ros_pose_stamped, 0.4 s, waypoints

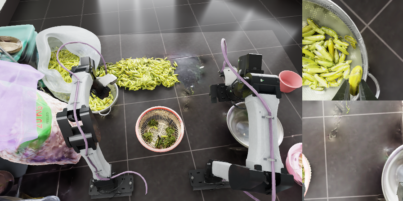R 274 -271 310, 46 0 -89, 1 -100 0, 90. L 413 249 165, 20 -17 -96, -69 -73 -2, 8. Camera -81 35 892, 52 -2 -86, -7 -100 -2
right_pose: {position: {x: 0.2740, y: -0.2706, z: 0.3096}, orientation: {x: -0.972, y: -0.004, z: -0.236, w: 0.002}}
right_gripper: {position: 0.0896}
left_pose: {position: {x: 0.4131, y: 0.2487, z: 0.1647}, orientation: {x: 0.921, y: -0.367, z: 0.127, w: 0.040}}
left_gripper: {position: 0.0081}

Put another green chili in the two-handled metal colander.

right_pose: {position: {x: 0.2740, y: -0.2706, z: 0.3098}, orientation: {x: -0.972, y: -0.004, z: -0.236, w: 0.001}}
left_pose: {position: {x: 0.4639, y: 0.3252, z: 0.1062}, orientation: {x: 0.927, y: -0.358, z: 0.106, w: 0.047}}
left_gripper: {position: 0.0031}
